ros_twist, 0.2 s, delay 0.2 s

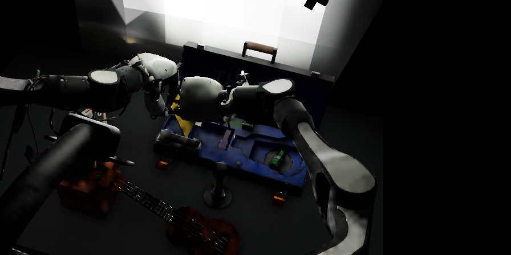R 541 -1 122, 1 17 -98, -10 98 17, 20, tips -48 -94 65, -48 -48 69, -30 -74 2, -42 -74 -12, -52 -71 -29. L 529 76 124, 1 -38 -92, 100 -3 3, 16, tips 12 -90 76, 12 -47 77, 18 -73 14, 36 -72 6, 55 -70 -2. Camera -148 -204 938, 60 20 -77, 31 -95 0

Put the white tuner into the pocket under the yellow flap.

right_twist: {linear: {x: 0.008, y: -0.010, z: -0.094}, angular: {x: 0.02, y: -0.04, z: -0.04}}
right_gripper: {position: 0.004}
right_thumb: {thumb_x: 0.000, thumb_y: 0.000, thumb_z: 0.000}
right_index: {index_x: 0.000, index_y: 0.000, index_z: 0.000}
right_middle: {middle_x: 0.000, middle_y: 0.000, middle_z: 0.000}
right_ring: {ring_x: 0.000, ring_y: 0.000, ring_z: 0.000}
right_little: {little_x: 0.000, little_y: 0.000, little_z: 0.000}
left_twist: {linear: {x: 0.000, y: 0.000, z: 0.000}, angular: {x: 0.00, y: 0.00, z: 0.00}}
left_gripper: {position: 0.000}
left_thumb: {thumb_x: 0.000, thumb_y: 0.000, thumb_z: 0.000}
left_index: {index_x: 0.000, index_y: 0.000, index_z: 0.000}
left_middle: {middle_x: 0.000, middle_y: 0.000, middle_z: 0.000}
left_ring: {ring_x: 0.000, ring_y: 0.000, ring_z: 0.000}
left_little: {little_x: 0.000, little_y: 0.000, little_z: 0.000}
